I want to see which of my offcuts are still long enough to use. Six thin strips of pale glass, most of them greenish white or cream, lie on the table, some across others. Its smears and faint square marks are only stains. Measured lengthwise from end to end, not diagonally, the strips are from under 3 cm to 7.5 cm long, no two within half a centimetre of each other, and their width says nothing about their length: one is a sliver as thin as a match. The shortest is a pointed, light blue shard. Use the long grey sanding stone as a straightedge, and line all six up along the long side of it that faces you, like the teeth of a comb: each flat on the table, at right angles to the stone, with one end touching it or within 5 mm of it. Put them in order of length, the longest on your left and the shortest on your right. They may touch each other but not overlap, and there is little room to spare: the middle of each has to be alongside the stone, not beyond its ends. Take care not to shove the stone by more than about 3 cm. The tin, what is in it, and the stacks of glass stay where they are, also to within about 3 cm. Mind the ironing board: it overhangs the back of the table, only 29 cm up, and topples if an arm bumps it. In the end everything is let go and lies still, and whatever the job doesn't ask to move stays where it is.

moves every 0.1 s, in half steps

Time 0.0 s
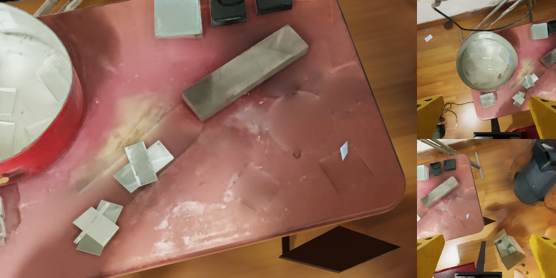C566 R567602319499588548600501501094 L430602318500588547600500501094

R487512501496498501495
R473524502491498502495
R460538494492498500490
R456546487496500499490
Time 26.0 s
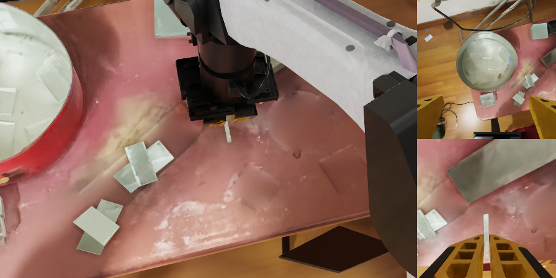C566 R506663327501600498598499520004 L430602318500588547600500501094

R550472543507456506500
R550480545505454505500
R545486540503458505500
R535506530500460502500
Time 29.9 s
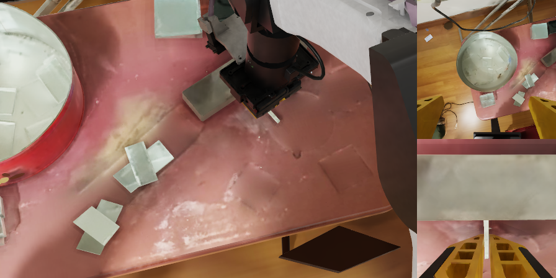C566 R518675337502600500579498562004 L430602318500588547600500501094

R499510496
R495506495
R495504495
R495504497
R495504497
R495504497
R495502497
R495502497
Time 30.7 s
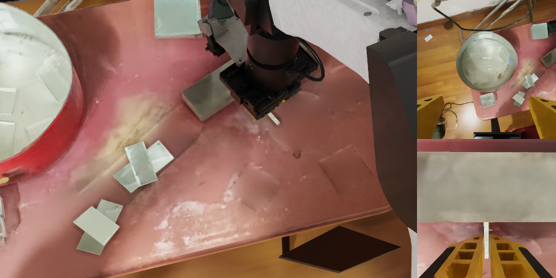C566 R517676337502600499578499562004 L430602318500588547600500501094

R497502497
R497502497
hold
hold
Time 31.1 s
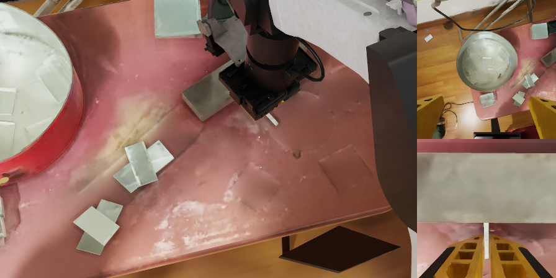C566 R517676337501600499578500562004 L430602318500588547600500501094

hold
R500502498500502500514
R500502500500502500508
R496466507509502504500
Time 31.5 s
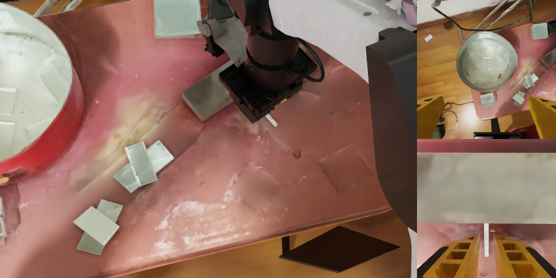C566 R517676337501600499578500562013 L430602318500588547600500501094

R492430517519502508500
R471400500517498508500
R448372483513494507500
R431380471514492509500
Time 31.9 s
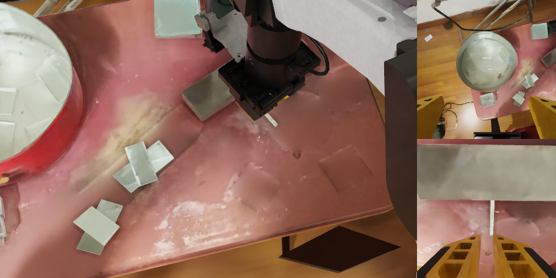C566 R515667334501600498577500564012 L430602318500588547600500501094

R414396474520492512500
R420410463516494512500
R442426473514498509500
R441438471514498511500
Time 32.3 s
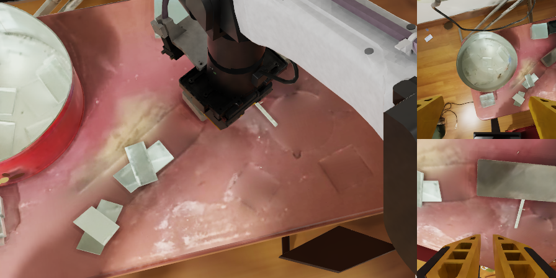C566 R505660327499600501573500568012 L430602318500588547600500501094

R435448462512498511500
R425454449512496511500
R440460457510498508500
R442466457508498510500
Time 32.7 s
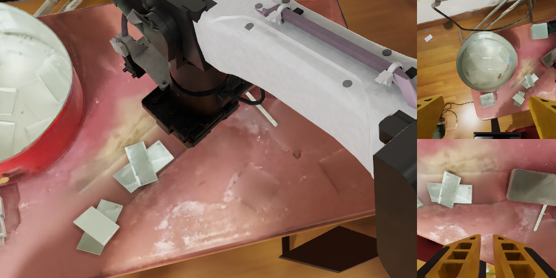C566 R495658320497600504570500571012 L430602318500588547600500501094

R440470455508498510500
R428470444510496510500
R442470453508498510500
R444470457508500510500
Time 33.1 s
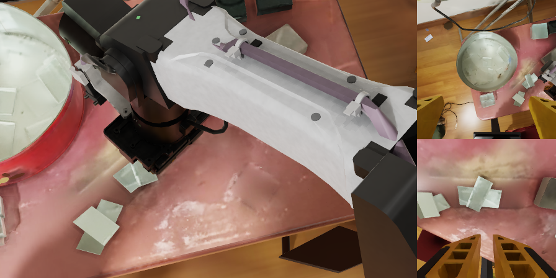C566 R486658313494600505567500574012 L430602318500588547600500501094

R439472459508500510500
R424474451508496510500
R435476462509498508500
R434482466507498508500
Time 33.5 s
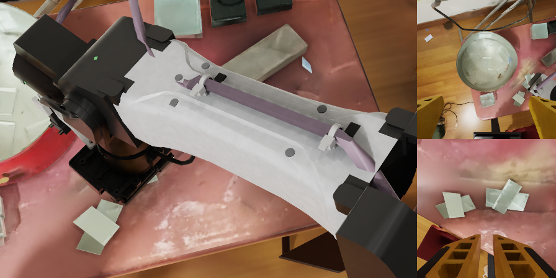C566 R477658305492600505564501577012 L430602318500588547600500501094

R430490465507498506500
R424498455505496503500
R436494464505498503500
R444488474507498508500
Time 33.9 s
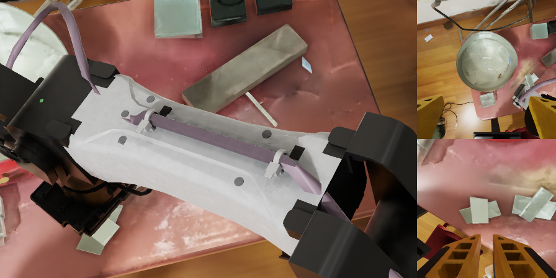C566 R468660297492600504560502580012 L430602318500588547600500501094

R449484481510496510500
R456482485510496510500
R475492495507498506500
R489500506506500501500
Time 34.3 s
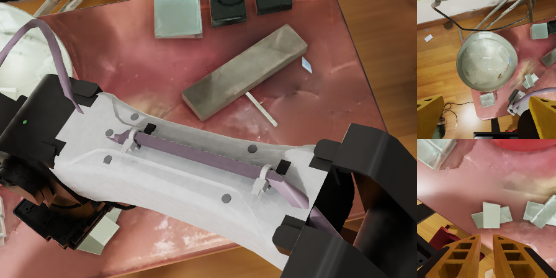C566 R464660295489599505558502581012 L430602318500588547600500501094

R498506510
R502510511
R506510509
R511512506
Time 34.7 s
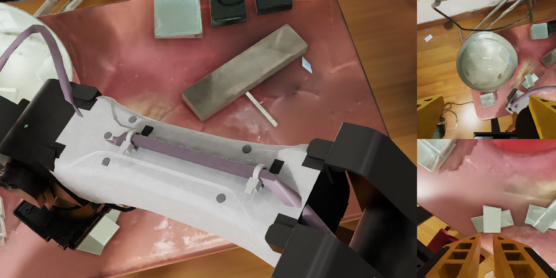C566 R464662295488599505558502581012 L430602318500588547600500501094

R512512509
R514512511505500497500
R510504512
R506498511
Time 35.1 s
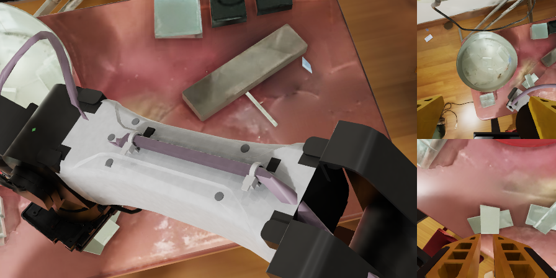C566 R465665295489599505558502581012 L430602318500588547600500501094

R504496509
R504496509
R504496509
R504496509
R504496509
R504496509
R503496507
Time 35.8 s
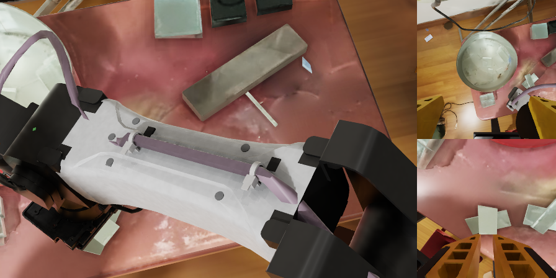C566 R465665296490599506558501581012 L430602318500588547600500501094

R501496504
R500496502
R500496502
R500496502
R500496500
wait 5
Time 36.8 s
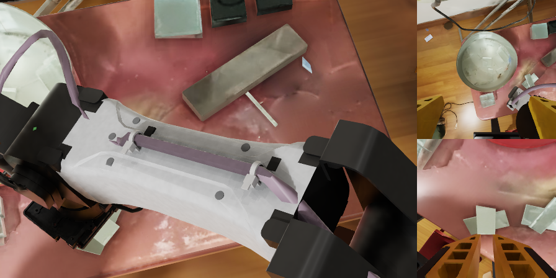C566 R465665297490599507558500581012 L430602318500588547600500501094

R498516500500500500532
R497530497500498500532
R499538496498498498515
R501542494
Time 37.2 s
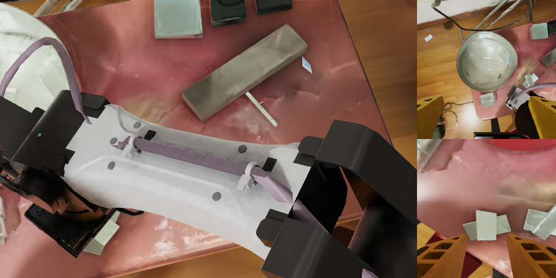C566 R465667297488599508558500581043 L430602318500588547600500501094

R502542492
R502540492
R502534492
R502532492
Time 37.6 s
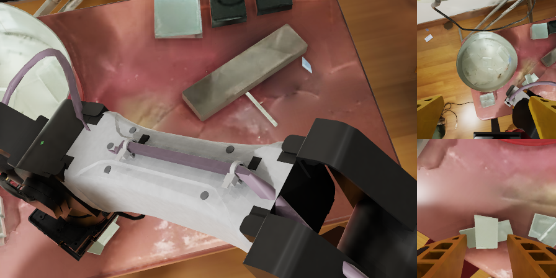C566 R465671297489599508558500581043 L430602318500588547600500501094

R503532495
R506532499
R506528499
R505522495
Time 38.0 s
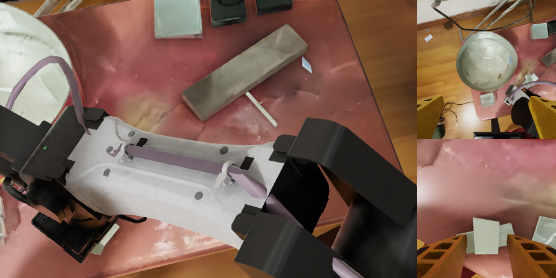C566 R465674297489599508558500582043 L430602318500588547600500501094

R503518497
R503516497
R503516497
R503516497
R503516497
R503516497
R502514498
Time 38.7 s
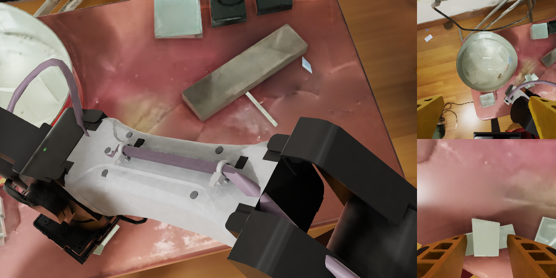C566 R465675297490599507558500582043 L430602318500588547600500501094

R500508498
hold
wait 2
R500502500500500500495
R498500500500500500495
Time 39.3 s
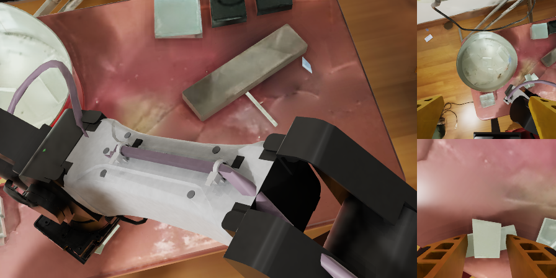C566 R465676297490599507558500582040 L430602318500588547600500501094

R500502498500500500490
R500502498500500500490
R500502498500500500490
R502502498500500500490
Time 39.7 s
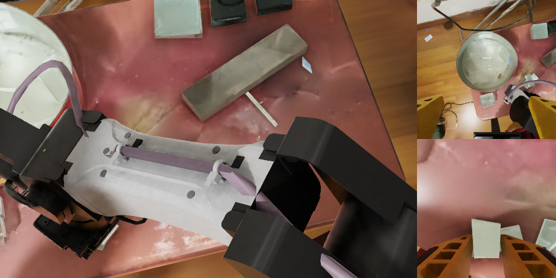C566 R465676297490599507558500582029 L430602318500588547600500501094

R503502497500500500491
R503500497498500500492
R503502497498500498495
R503500497498500500505
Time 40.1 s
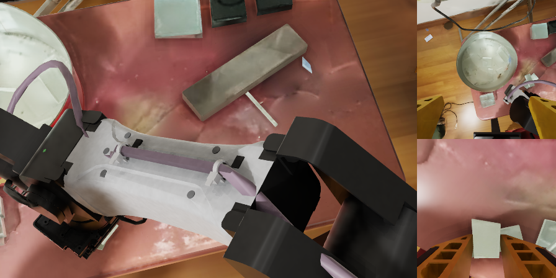C566 R465676297490599507558500582028 L430602318500588547600500501094

R496466501505500507500
R487432505509500516500
R499402514507504514500
R512372523506506511500
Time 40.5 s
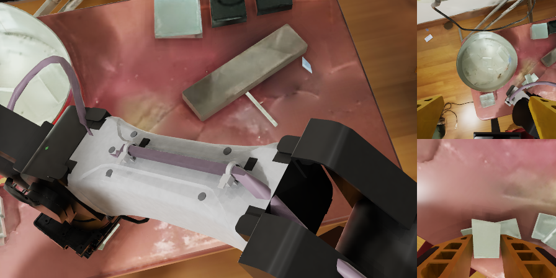C566 R467672296491599507558500582028 L430602318500588547600500501094

R529388537504508509500
R535414555507510514500
R550440552504508509500
R559456549503506507500
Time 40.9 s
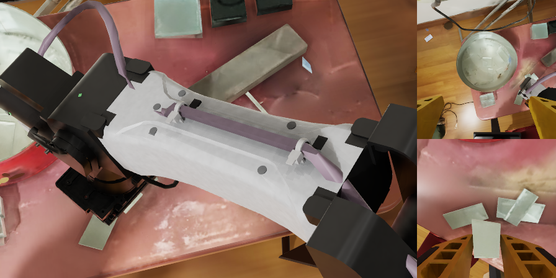C566 R475663304491599509563499578028 L430602318500588547600500501094

R566466547503504505500
R564470546503504507500
R561468548505504507500
R559466549504502509500
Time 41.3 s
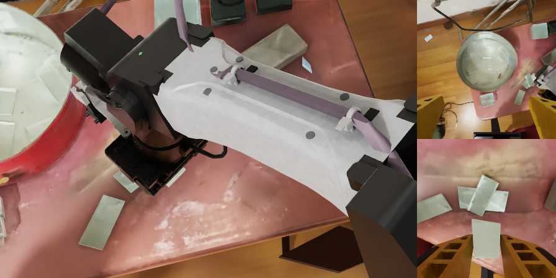C566 R487663313493599508567498574028 L430602318500588547600500501094

R555466548504502509500
R557466549504502509500
R559468547504502509500
R560468545504502509500
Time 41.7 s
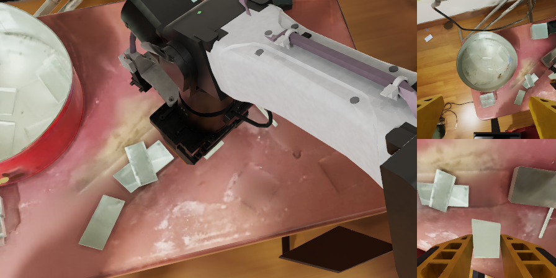C566 R498663321494599508570498571028 L430602318500588547600500501094

R555468548504502509500
R552468554504502509500
R549468559506502509500
R551474560505502507500
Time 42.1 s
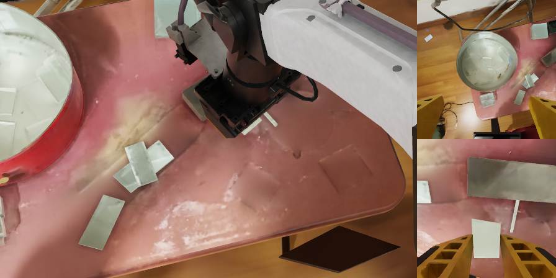C566 R510663330494599509573498568028 L430602318500588547600500501094

R550482562501502506500
R553494558497502505500
R553496558499502506500
R555490559501502506500
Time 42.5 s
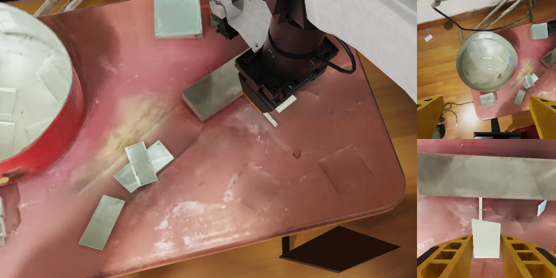C566 R521665338495600507576499565028 L430602318500588547600500501094

R549482559503502507500
R536492553505502507500
R521504543507502508500
R511508537507502508500
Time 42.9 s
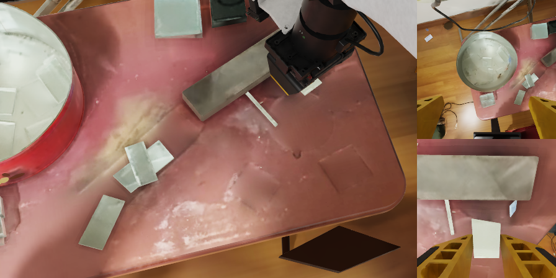C566 R529667344496600507578499562028 L430602318500588547600500501094

R502502527505502507500
R497502514503502507500
R494502509503502507500
R493506505501502506500
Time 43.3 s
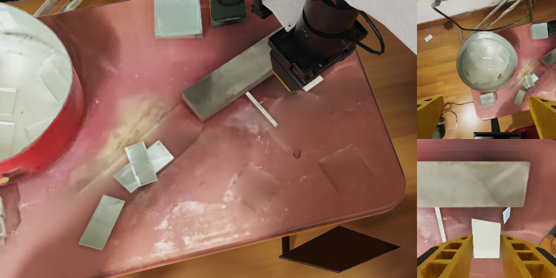C566 R530669347495599509579498562028 L430602318500588547600500501094

R495512497497502505500
R495516493495502505500
R495516493497502505500
R495516493497502505500
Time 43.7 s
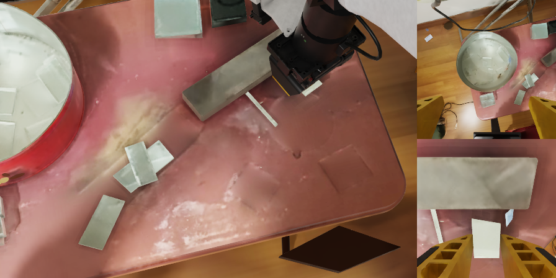C566 R530671346495600508578499562028 L430602318500588547600500501094

R495510493497502505500
R495504495497502505500
R494500499499502506500
R494498501499502506500
R494498499499502506500
R494498499499502506500
R494498499499502506500
R496498499499502506500
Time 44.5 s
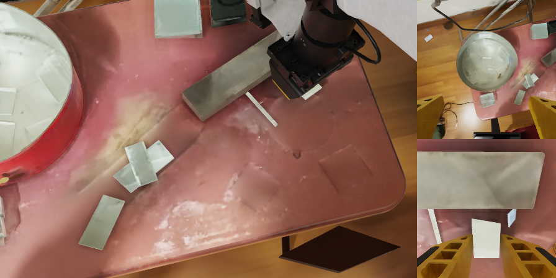C566 R530672346495600507578499562028 L430602318500588547600500501094

R496498499499504506500
R496498499
hold
hold
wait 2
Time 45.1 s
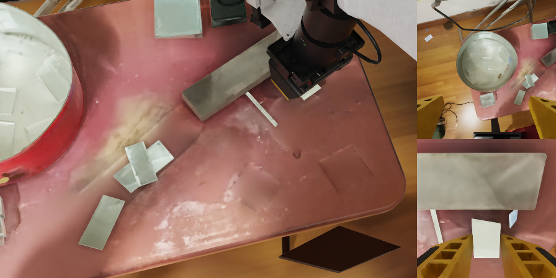C566 R529672345494600507579500562028 L430602318500588547600500501094

hold
hold
hold
hold
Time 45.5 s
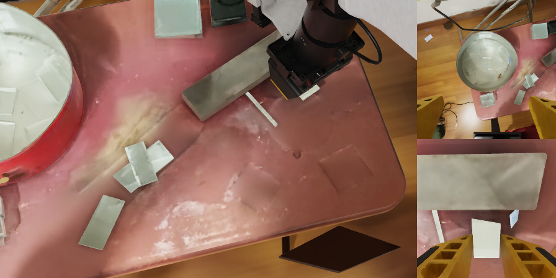C566 R529672345493600507579501561028 L430602318500588547600500501094

hold
R495504505
R492510509504500501500
R489514512
R488514508
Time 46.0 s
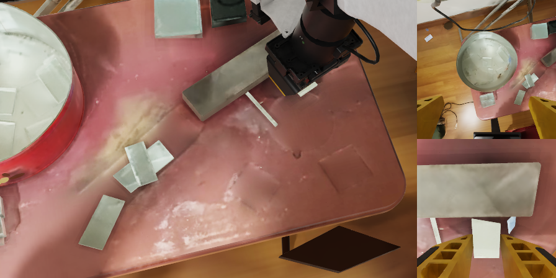C566 R529673347492599509580501560028 L430602318500588547600500501094

R491514502500498500500
R495514503
R502514502
R502516498
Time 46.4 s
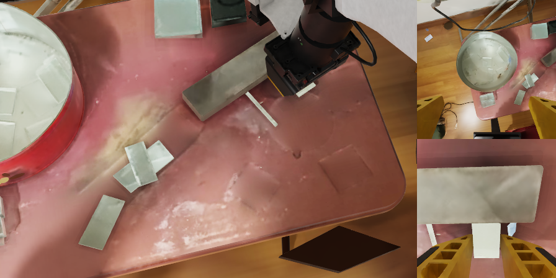C566 R528675348492599510580501560028 L430602318500588547600500501094

R500514498
R500508498
R500506498
R500506498
R500506498
R500504498
R500504498
R500504500
R500504498
R500504500
R500504500
hold
R500504500
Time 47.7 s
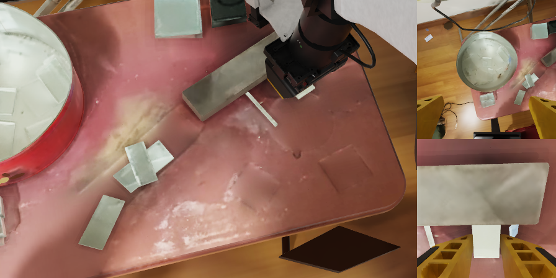C566 R528676348492599509580501560028 L430602318500588547600500501094

R500504500500498498514
R500504500500498498506
R498466508510498500500
R497430516520498504500
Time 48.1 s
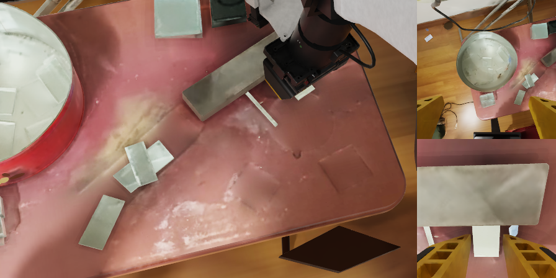C566 R528676348492599510580501560034 L430602318500588547600500501094

R473400502516506503500
R452372488510514502500
R435378478510522502500
R423392479516526503500
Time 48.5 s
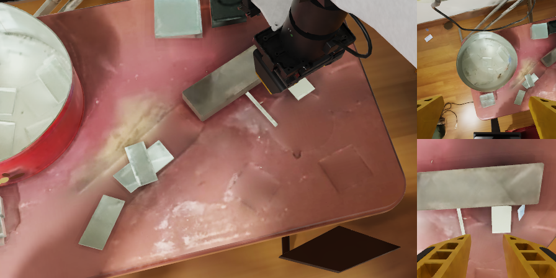C566 R523664343492599508583502555034 L430602318500588547600500501094

R429406469512530502500
R435428462510534502500
R433444459510534500500
R435456451508534500500
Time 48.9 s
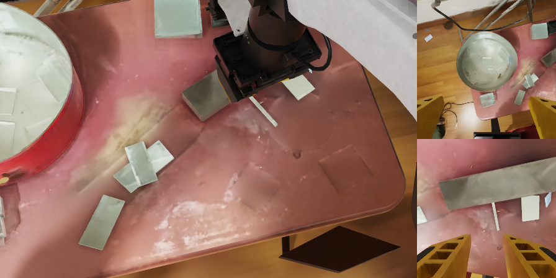C566 R511659335493599508590503544034 L430602318500588547600500501094

R459466463506526499500
R462472459504528499500
R457474454503530497500
R443474443502530498500
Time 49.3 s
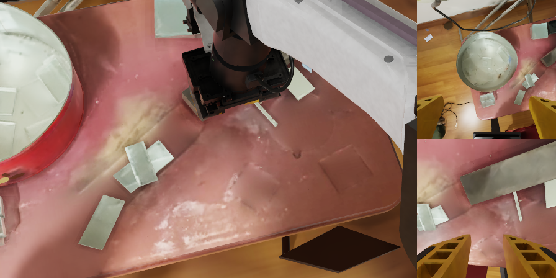C566 R504658328495600506594503533034 L430602318500588547600500501094

R434474443504532499500
R433476449504536499500
R434476453504536499500
R432484455504536499500
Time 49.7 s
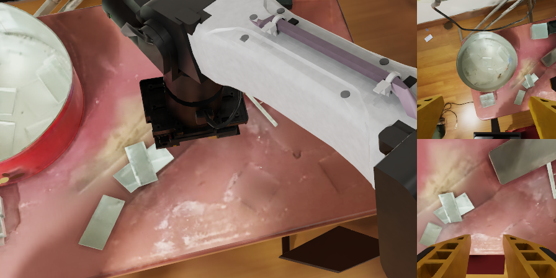C566 R493658317497600504598503519034 L430602318500588547600500501094

R429492458505536497500
R430504454501536494500
R430500453501536496500
R428490452502538498500
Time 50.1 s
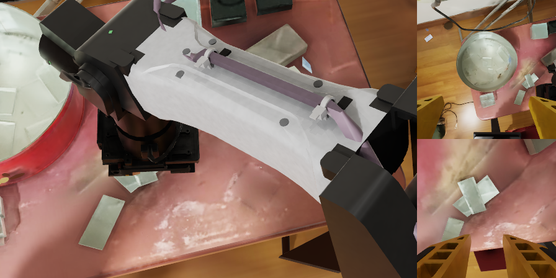C566 R483660308500600501600500504034 L430602318500588547600500501094

R426482454506536501500
R424482451506536501500
R427484450504536501500
R432486453504534501500
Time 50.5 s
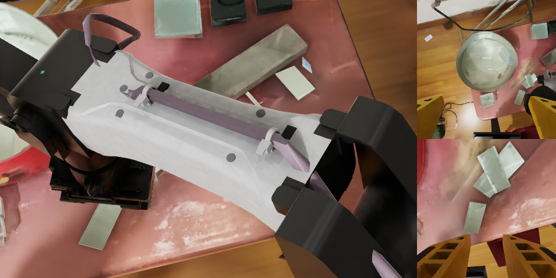C566 R472660300501600500599499489034 L430602318500588547600500501094

R449486471503526503500
R456488474503530503500
R460490477502534502500
R464490478502528502500
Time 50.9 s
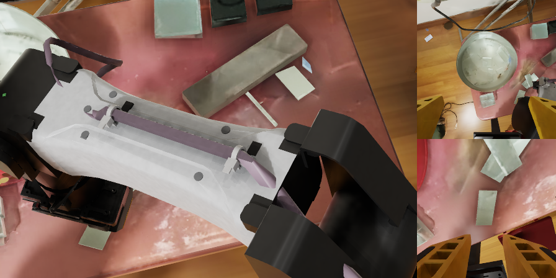C566 R466661296501600500597499474034 L430602318500588547600500501094

R478498489502520502500
R490502500502512502500
R495506505504508501500
R499512506502506500500
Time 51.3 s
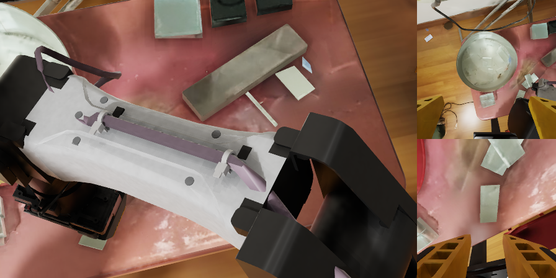C566 R465661295500600499595500468034 L430602318500588547600500501094

R505516505502506498500
R509520504501506496500
R511518506501506496500
R509516508501506496500
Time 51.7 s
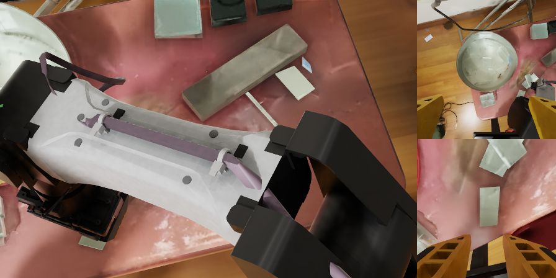C566 R465663295500600499594500466034 L430602318500588547600500501094

R509512506
R505508503
R503504503
R503504503
R503504503
R503504503
R503504503
R503504503
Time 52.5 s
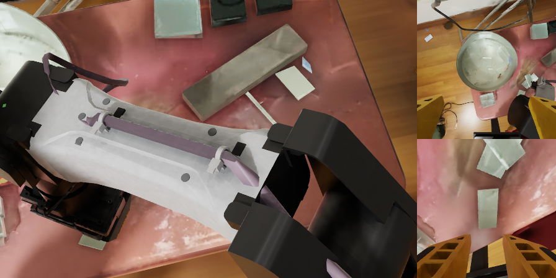C566 R466664295500600498594499465034 L430602318500588547600500501094

R503502503
R503502503
R503500503
R503500503
R501500504
R501500504
R504518509502500498508
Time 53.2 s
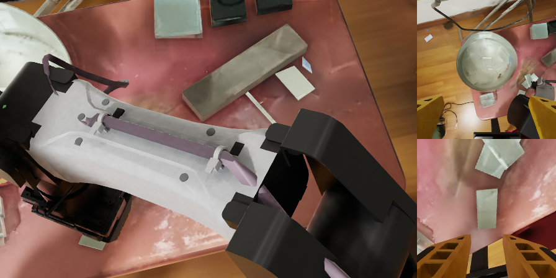C566 R466665295500600498593499464036 L430602318500588547600500501094

R505532513502500498508
R510536512503500497505
R510534508
R507528508
